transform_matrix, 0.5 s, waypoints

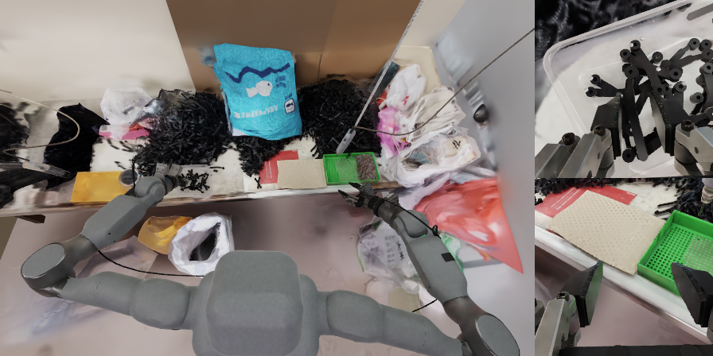R 457 -335 154, 64 50 -59, 61 -79 -1, 59. L 511 364 43, 49 -12 -87, -22 -98 1, 23. Camera 34 -12 1203, 40 0 -92, 4 -100 2
right matrix: 0.467 0.615 0.636 0.457 0.359 -0.789 0.499 -0.335 0.808 -0.005 -0.589 0.154; gripper: 0.059
left matrix: 0.847 -0.215 0.487 0.511 -0.182 -0.977 -0.115 0.364 0.500 0.009 -0.866 0.043; gripper: 0.023

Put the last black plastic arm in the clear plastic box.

right matrix: 0.466 0.615 0.636 0.457 0.359 -0.788 0.499 -0.335 0.808 -0.005 -0.589 0.154; gripper: 0.060
left matrix: 0.849 -0.208 0.486 0.501 -0.178 -0.978 -0.107 0.363 0.498 0.004 -0.867 0.102; gripper: 0.044
